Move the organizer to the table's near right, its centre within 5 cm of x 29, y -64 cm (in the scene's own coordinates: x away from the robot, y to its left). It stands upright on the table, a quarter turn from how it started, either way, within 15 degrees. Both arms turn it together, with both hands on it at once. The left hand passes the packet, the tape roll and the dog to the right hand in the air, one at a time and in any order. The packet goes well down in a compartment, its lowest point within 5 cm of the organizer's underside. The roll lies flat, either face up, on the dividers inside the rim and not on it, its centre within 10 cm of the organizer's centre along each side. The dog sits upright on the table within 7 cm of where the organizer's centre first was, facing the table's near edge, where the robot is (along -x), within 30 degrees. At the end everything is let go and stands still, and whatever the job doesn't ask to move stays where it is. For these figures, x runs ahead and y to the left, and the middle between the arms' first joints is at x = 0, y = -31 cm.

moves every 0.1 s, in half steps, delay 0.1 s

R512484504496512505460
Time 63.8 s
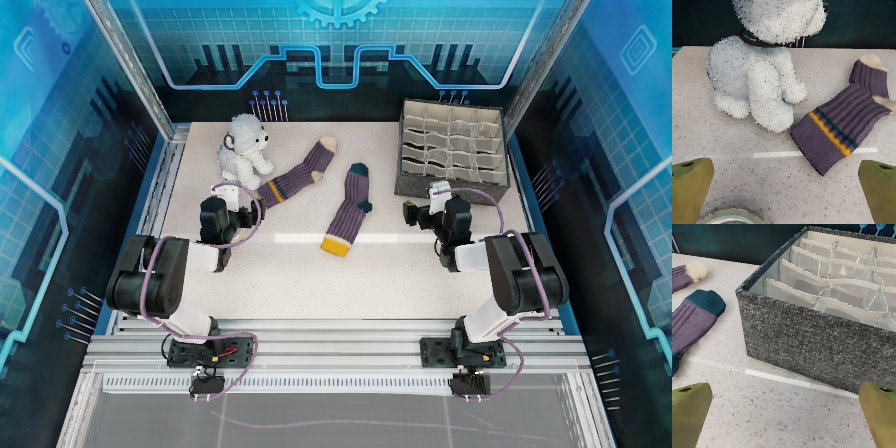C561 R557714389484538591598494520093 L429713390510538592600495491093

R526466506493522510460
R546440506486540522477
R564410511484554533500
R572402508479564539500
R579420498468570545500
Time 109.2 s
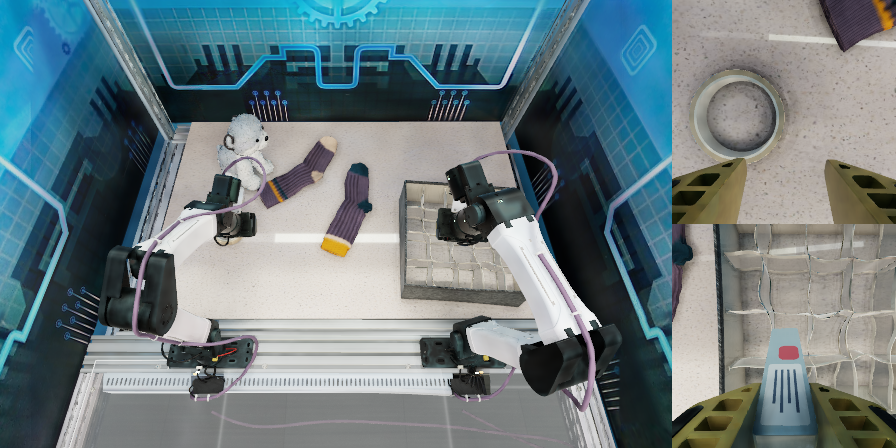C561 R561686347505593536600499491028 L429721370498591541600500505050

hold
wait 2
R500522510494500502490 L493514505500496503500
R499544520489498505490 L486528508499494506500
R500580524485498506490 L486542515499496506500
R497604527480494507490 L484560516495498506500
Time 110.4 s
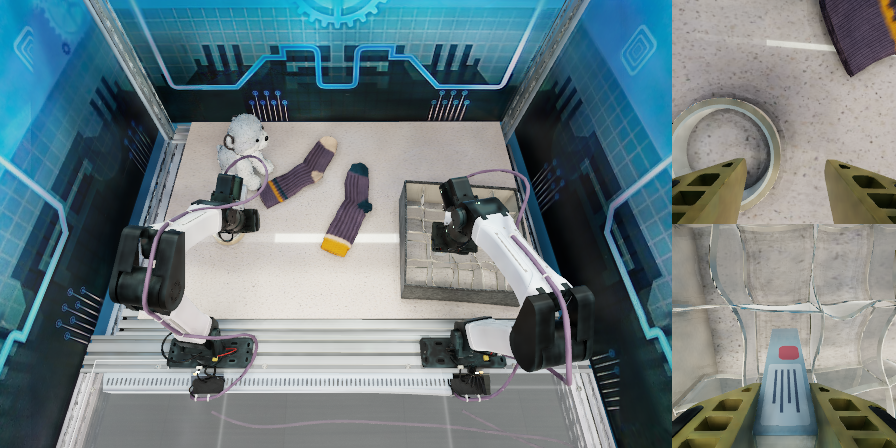C561 R564712349506598521599497488028 L429729378500590544600497507050

R484534516500492507490 L494560495492504503500
R487520509500494507490 L492546489492504503500
R486512505499494506490 L491540484492504503500
R491502501497494502490 L489534478489502505500
R493494497497496500490 L489528478489502508500
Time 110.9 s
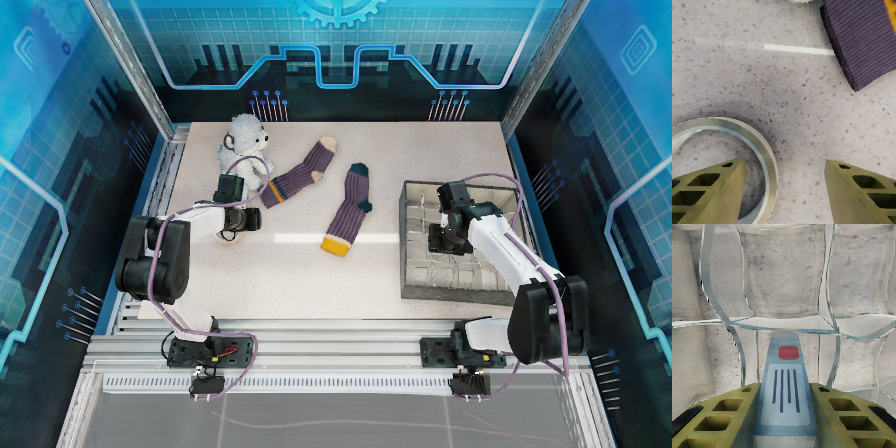C561 R564715352504597523599498488028 L429731381500589546600496506050

R495496496 L488528476489502508500
R492496496 L490528475487502506500
R493496497 L490530475487502506500
R493496497 L491530477487502506500
R493496497 L491530477487502506500
R493496497 L491530477487502506500
R493496497 L490530475487502506500
R493496497 L490530475487502506500
R494496499 L491528477487502506500
R494494499 L491528477487502506500
R494496499 L491528477487502506500
R494496499 L491528477487502506500
R494496499 L491528477487502506500
R494494499 L491526477490502507500
R494496499 L492520481492500506500
R494496499 L492514486495500503500
R496494501 L496510491
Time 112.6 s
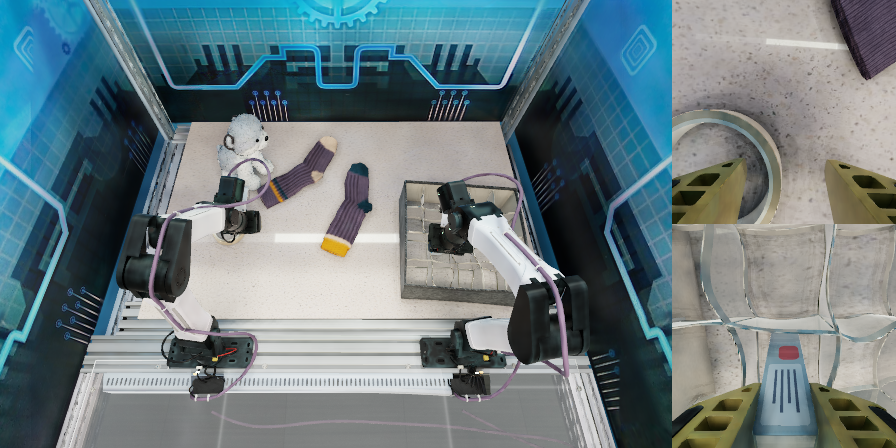C561 R564715352504597524599498488028 L428733380499590543600498505050

R494494499 L496510491
R494494499 L496510491
R494494499 L496510491
R496494501 L496510491
R496494501 L496510491
R494494499 L496510491
R494494499 L497506495
R494494499 L498502497
R494496499
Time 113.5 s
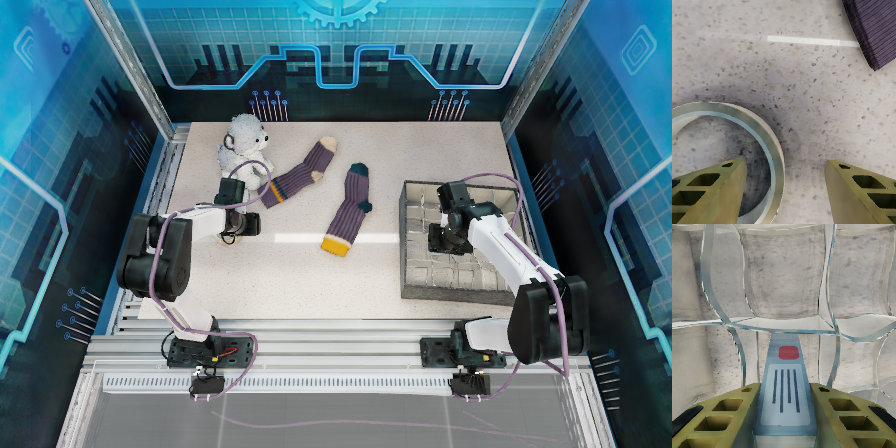C561 R564715352504597524599498488028 L428735378499591541600499505050

R494496499
R497494500498498501522 L493504493500498503460
R499492496496498501522 L488510486496496505460
R500500500498500501519 L488500496502494503470
R498506504503500500500 L489488508508494501490
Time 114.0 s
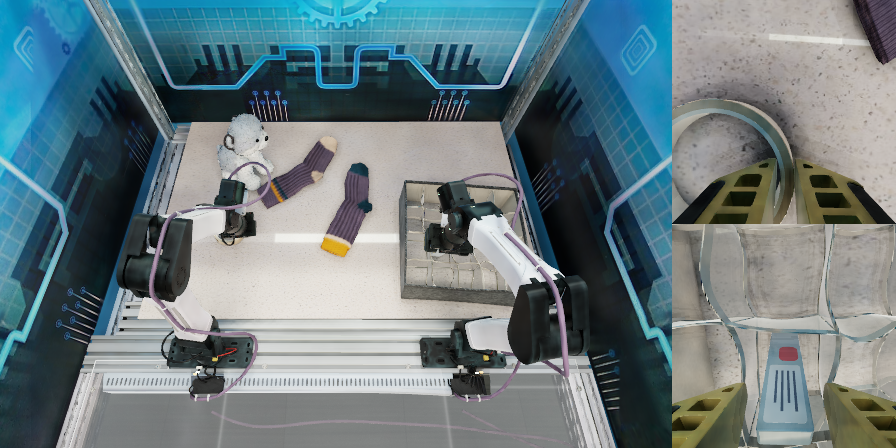C561 R564715352504597523599498488048 L427735377497591540600500506010

R494472499504498502500 L490488507508496501492
R491436491504498502500 L490488507508496501492
R472392485506500518500 L491456511508496501492
R453362482507500534500 L493424515508496501492
R430382495508502556500 L512372514508498487492
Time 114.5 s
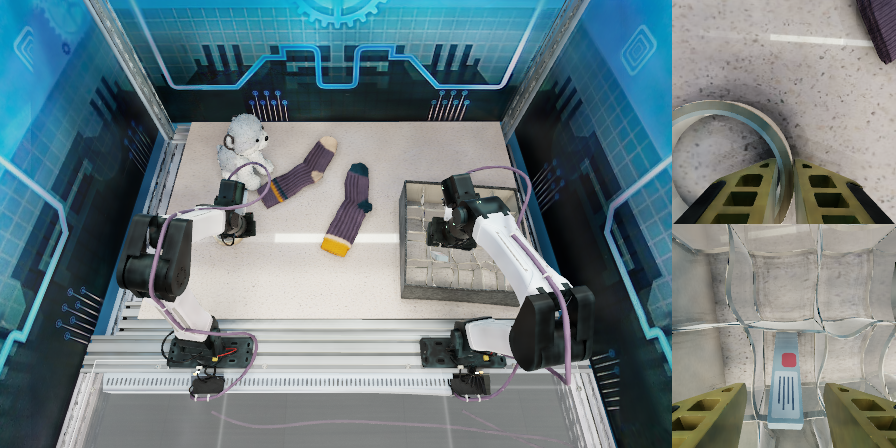C561 R562701354500595531599504488048 L427735376496592539600501506009

R417416507507504571500 L534324520511500470492
R407444510501502580500 L557312518512500447492
R401446516500502586500 L574332501503500429492
R393444519502502589500 L585366481495500417492
R390444522503502591500 L595380474491500411492
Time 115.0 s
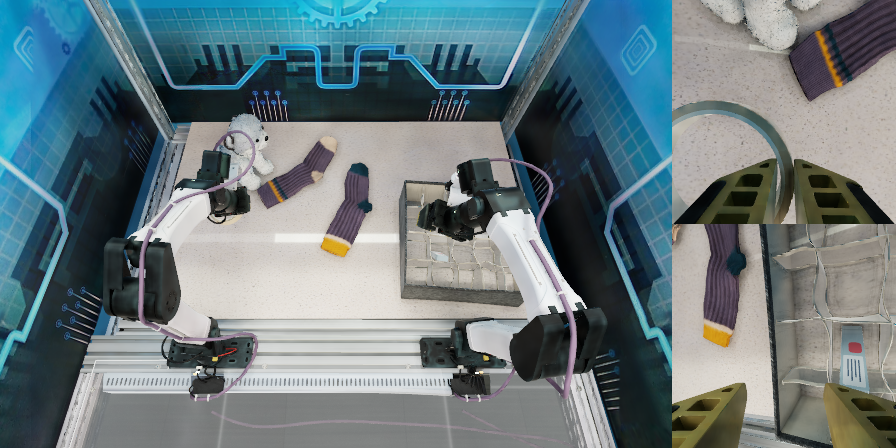C561 R548690354463587533589544484048 L433707381518588544597477506009

R383444522504500593500 L601374480493500407492
R376446519503498594500 L604356488498500404492
R377444521506496589500 L603338500507502402492
R378440525510496583500 L602326506515502401492
R386454529509496575500 L606334498511504401492
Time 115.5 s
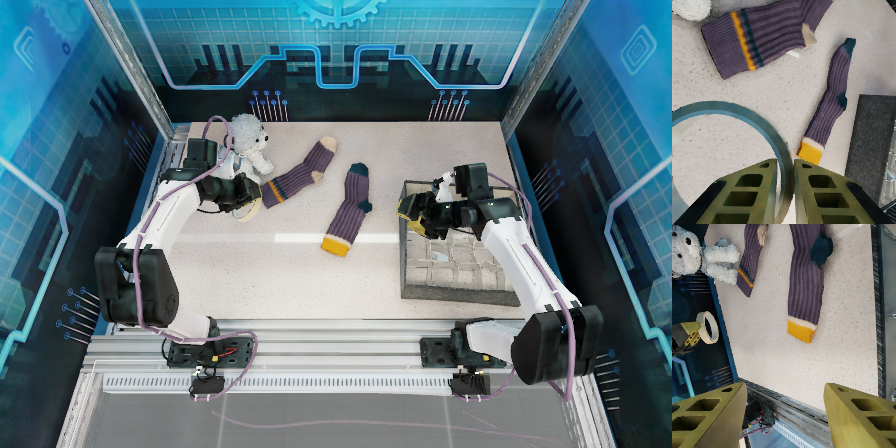C561 R530687358429561535557579479048 L448692379557572539574434513009

R392468535506498567500 L611340490508506401492
R405472543508504560500 L610356483507508407492
R414476551511508554500 L613366479505510413492
R418470546513508552500 L609370491509506423492
R418464543516508550500 L603372503515498431492
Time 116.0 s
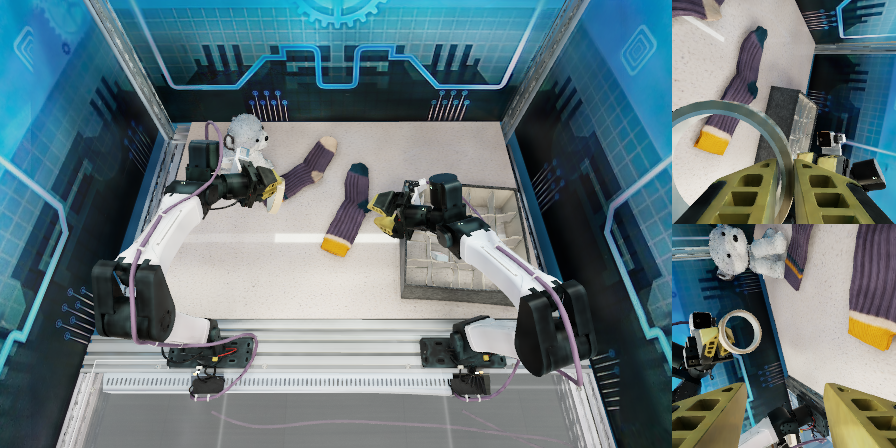C561 R513689363415537538530592475048 L465678378582540541535408519009

R421462537517508552500 L609394508515498438492
R426460533517508552500 L617412510513498442492
R441458527517506544500 L599420511513496449492
R456454521518506536500 L576430514512496457492
R475454513519504526500 L540434511512494469492
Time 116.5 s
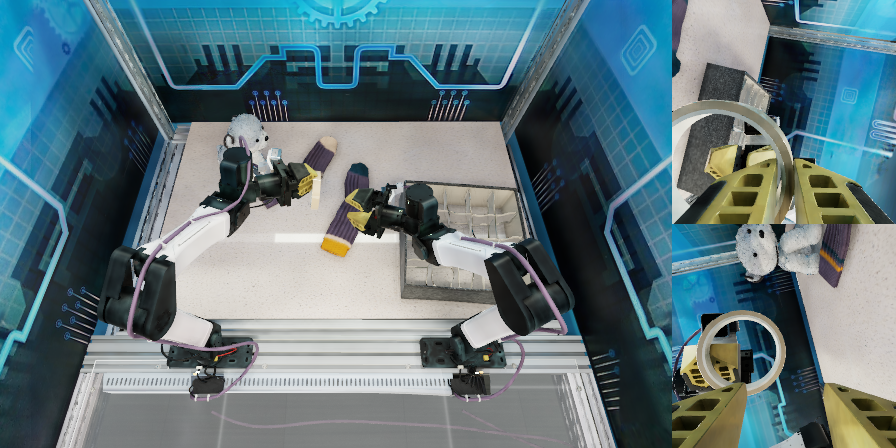C561 R501690368411519541509597475048 L485673378589519541511403521009

R486464505516502518500 L519432509515496477492
R493478500511500512500 L510442503517498483492
R493488497507498507500 L507450500515500487492
R494498495502496503500 L507456493512504489492
R494502492501494502500 L505460487509506491492
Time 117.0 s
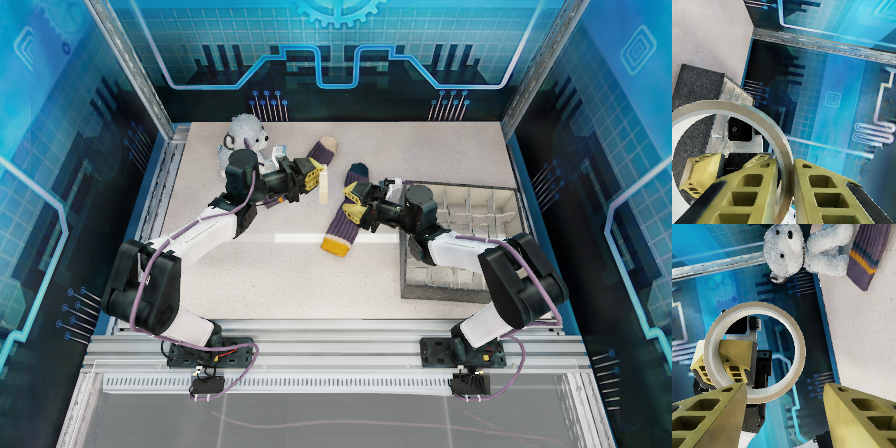C561 R499685370411509544501598480048 L487670380589512544503402520009

R494502492501494502500 L505462487509506491492
R494502492 L506462488509506491492
R494502492 L505462489510506493492
R494502492 L506462488510506493492
R494502492 L505462489510506493492
R494502492 L505462489510506493492
R494502492 L506462488510506493492
R495502493 L506462488510506493492
R495500493 L506462488510506493492
R495500493 L505462489510506493492
R497500495 L505462489510506493492
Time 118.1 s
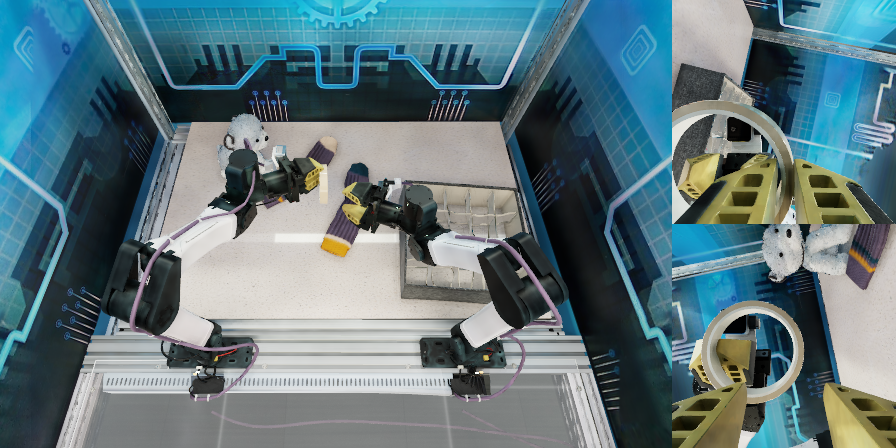C561 R499685370410509543501598480048 L487670380589512544503402521009

R497500495 L505462489510506493492
R495500493 L505462489510506493492
R497500495 L505462489510506493492
R497500495 L505464489510504493492
R497500495 L504464492510504493492
R497500495 L503468493508502494492
R497500495 L503470493507502495492
R497500495 L501472494508502497492
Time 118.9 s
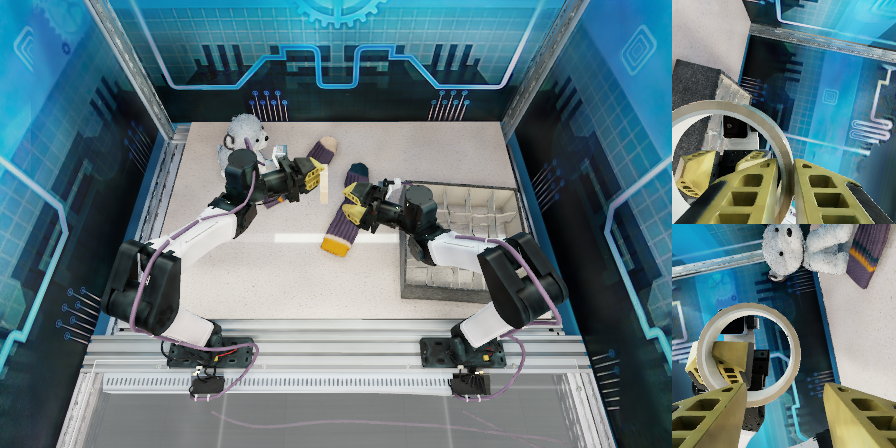C561 R499685370410509543500598480048 L488669380590511543502402520009

R498498497 L501472494508502497492
R498498497 L502472496508502497492
L502474496508500497492
L502474496508500497492
L502474496508500497492
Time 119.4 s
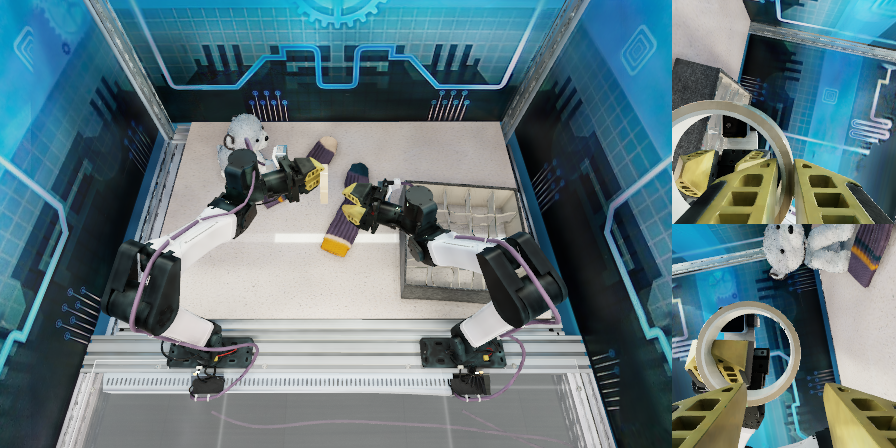C561 R499685369410508542500598481048 L488669380590510542502402520009

L502474496508500497492
L502474496508500497492
L502474496508500497492
L500476497508500497492
L502482499506500498492
L503488500
L502490503
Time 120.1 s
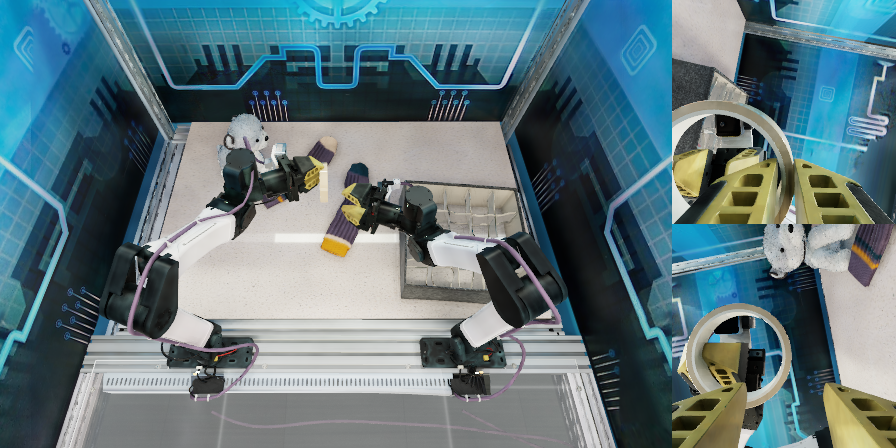C561 R498685369410508542500598481048 L488666379590509542501402518009

L501492502
L501492502
L501492502
L501492502
L501492502
L501492502
L501492502
L501494502
L501494502
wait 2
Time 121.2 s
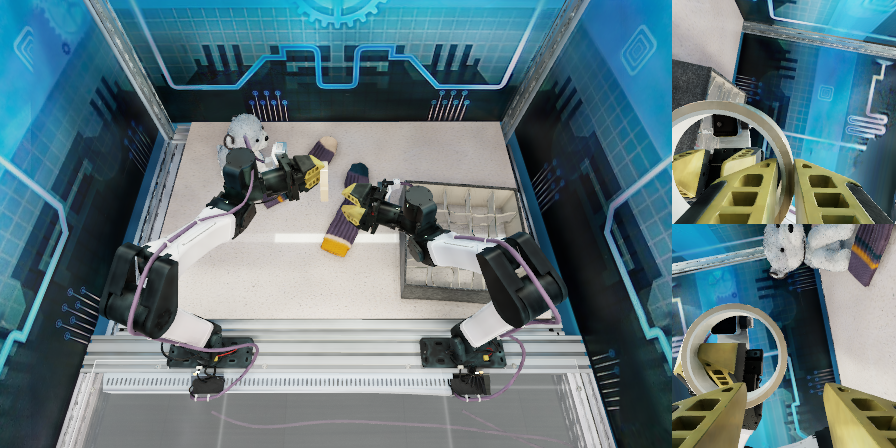C561 R498685369410508542500598481048 L488665379590508542501401517009

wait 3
R490506510498502497500 L503506500
R480514517498504494500 L504512499498500501492
R464502525503504498500 L504512499
R453482538512506504500 L500512500
R450468543516508506500 L500508503501500502492
R451464545519508506500 L500502503504500499492
R462464539516508506500
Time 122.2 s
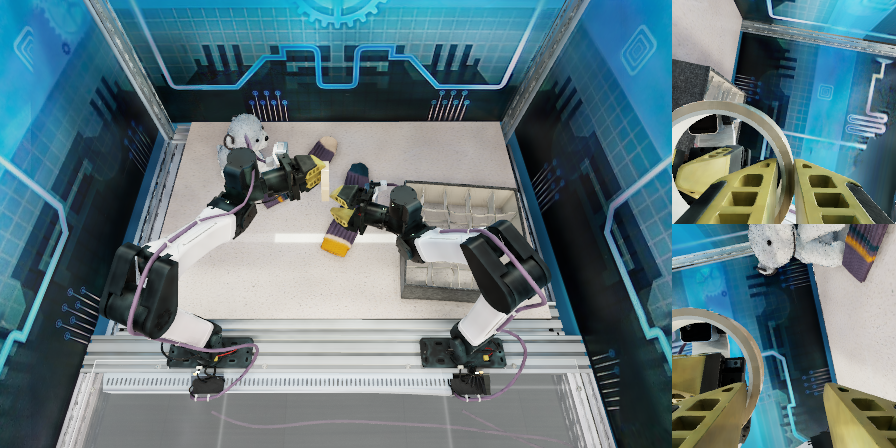C561 R491689371409511541502598479048 L488665379590508543501401516009

R464464528515504504500 L505502497
R471466518512502504500 L511504487499508498492
R478470511512502504500 L514506485499508498492
R494482509506502501500 L507508493
R500488503503500500500 L504508495
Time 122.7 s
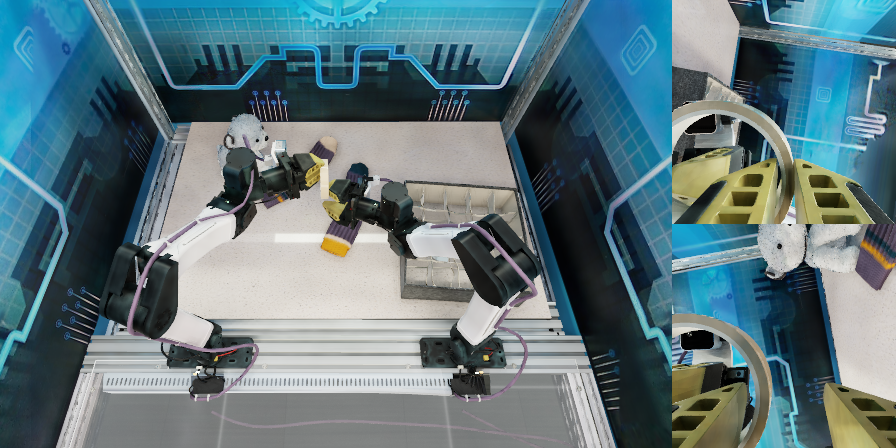C561 R487687374410508542501598482048 L488664380589507544500401514009

R500490503 L502508496
R501490504 L502508496
R501490504 L502508496
R500490503 L502508496
R500490503 L502508496
R500490503 L502508496
R501490504 L502508496
R501490504 L502508496
R500490503 L502510499
R500490503 L502510499
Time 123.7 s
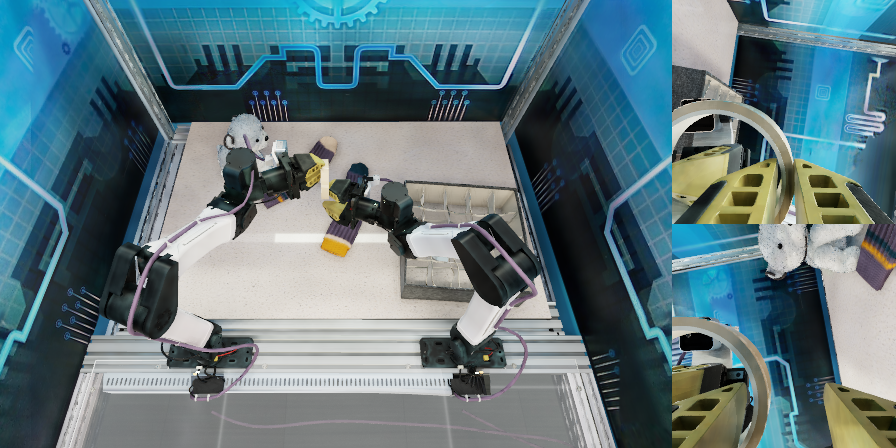C561 R487687374410508542501598482048 L488664379590506543500401514009

R501490504 L502510499
R500490503 L500510500
R500490503 L500510500
R502478506506498498500 L500510500
R505466507509494499500 L500512500
R506462508512494499500 L500510500
R505460504513494498500 L501512502
R505462504512496499500 L501512502
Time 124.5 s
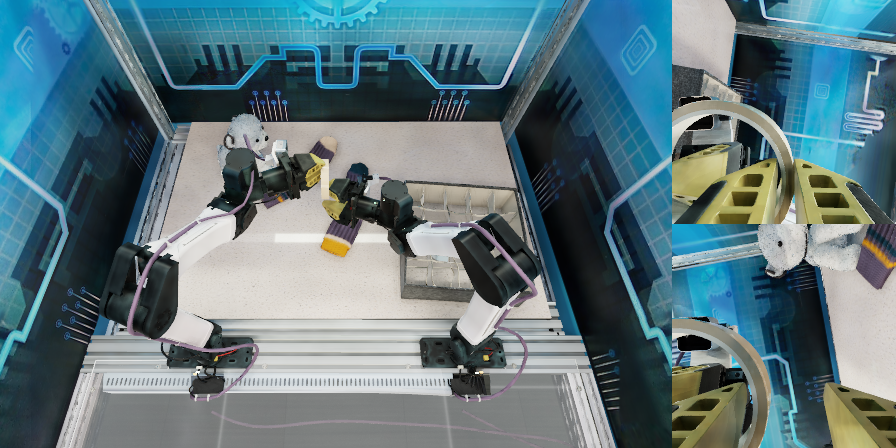C561 R486687374409509541502599483048 L488664379590505543499401513009

R505464504512498499500 L501514502
R503474505508500501500 L500516503495500503492
R502482506508502501500 L500516503495500503492
R502482506508502501500 L500516503495500503492
R503482508508502501500 L500516503495500503492
R506482508507502503500 L500516503495500503492
R505482507507502503500 L500516503495498503492
R502482506508502501500 L498516504495498503492
R503482508508502501500 L498516504495498503492
R505482507508502501500 L498516504495498503492
R506482508508502501500 L498516504495498503492
R503482508508502501500 L498516504495498503492
R502482506508502501500 L498516504495498503492
R503482508507502503500 L498514504495498503492
R505482507507502503500 L498514504495498503492
R505482507508502501500 L498514504
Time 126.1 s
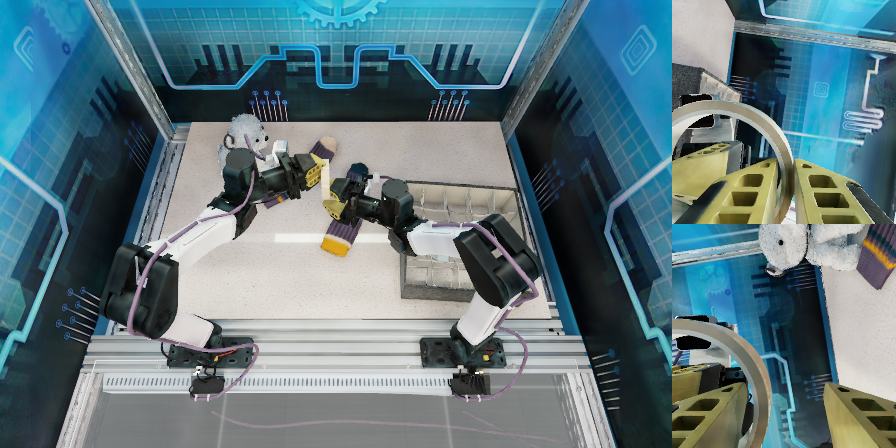C561 R487687374409509540503599484048 L489664379591505542499401513009

R503482508508502501500 L500512503
R503482508507502503500 L500512503
R503482508507502503500 L500512503
R505482507508502501500 L500512503
R505482507508502501500 L500512503
R503482508508502501500 L500510503
R503482508507502503500 L500508503
R503482508507502503500 L500506503
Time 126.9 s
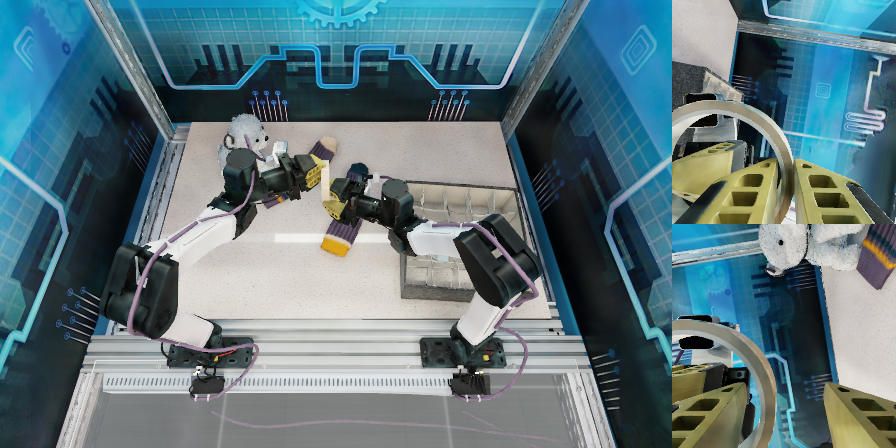C561 R487687374409509540503599484048 L489664379591506542500401515009

R503482508508502501500 L500504503
R503482508508502501500 L500504503
R503482508508502501500 L500504503
R503482508508502501500
R505482507507502503500
R502482506506502501500
R502482506506502501500
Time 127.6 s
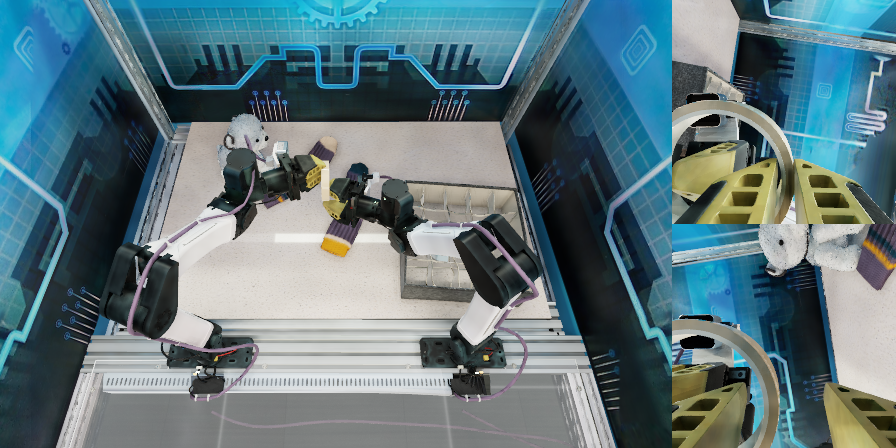C561 R487687374409509540503599484048 L489665379590507542500401515009

R502482506506502501500
R502482506506502501500
R502482506506502501500
R502482506
R502482506
R505470511508506504460
R508458514513508505460
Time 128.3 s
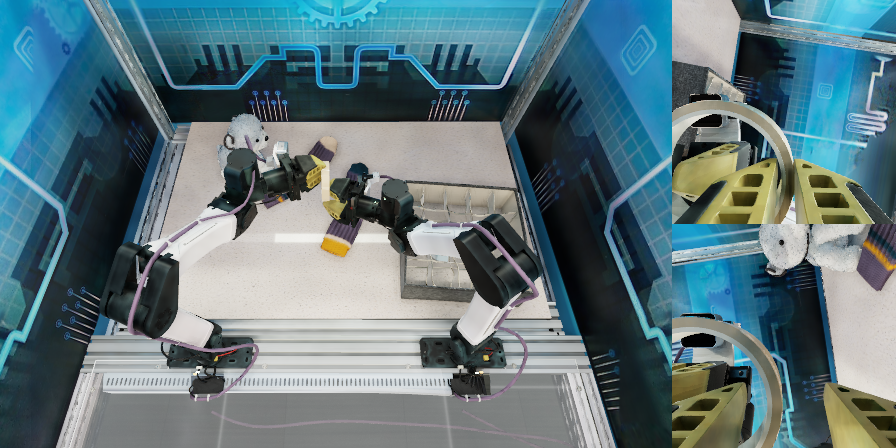C561 R487687374409509541503599485038 L489665379590507542501401515009

R514476512510508503472
R520496503504506499489 L498492501
R517496503504506499490 L497492502
R516496501504504499491 L497494502
R509496499504502499491 L497494502
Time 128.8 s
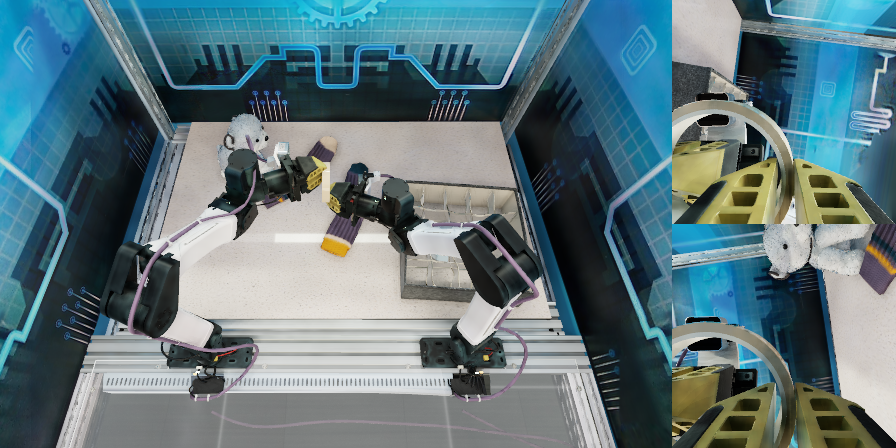C561 R487686375410508542502599485011 L489666378591508541502401513009

R504496495503498500491 L497494502
R505496497 L497494502
R505496497 L497494502
R505496497 L497494502
R505496497 L497494502
R505496497 L497494502
R506496498 L497494502
R503496498 L498494501
R503496498 L498494501
R503496498 L498494501
R503496498 L498494501
R503496498 L498494501
R503496498 L498494501
R503496498 L498494501
R503498498 L499500498496502498540
R502500499 L502506496494504499540
L506498501507500500534
R497498502 L508490504521496502508
R497498502 L489498488518502504500
L468512469509508509500
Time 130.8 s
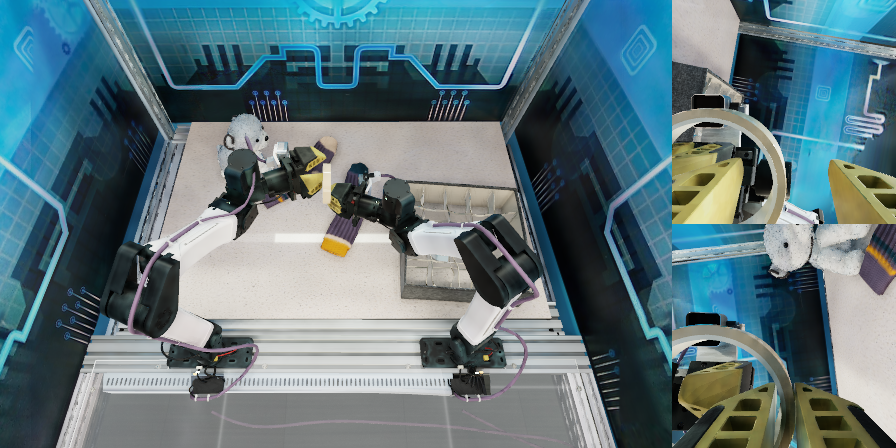C561 R487686374409508541503599487010 L489665379590505544499401515054

L434516459509510516500
L404500455518512522500
R518506494494500495491 L410482470531514530500
R538512485492498486491 L431482483535518539500
R571516479490500473491 L452508498530520545500
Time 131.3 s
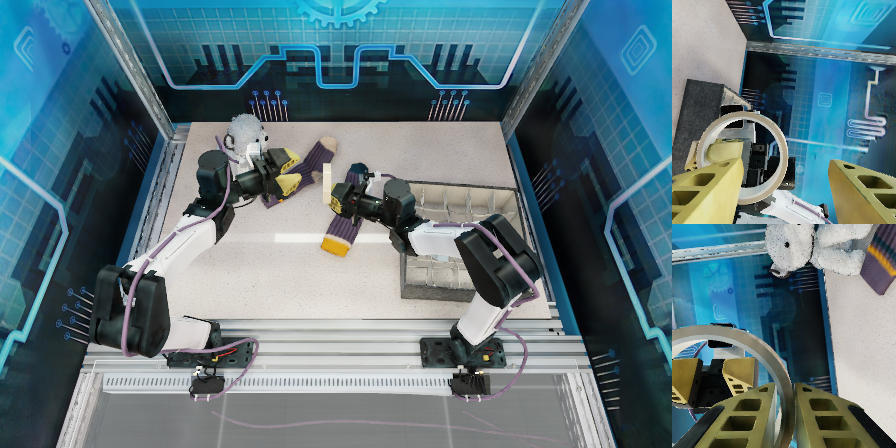C561 R488686374409508541504599488010 L473665378587511548506401511054

R593520478489500461491 L454524508528522549500
R599518481489500454491 L447538515525516553500
R598524479489500449491 L440552523522510558500
R599536477485500447491 L438546517523512557500
R601534473483498446491 L436536514527514559500
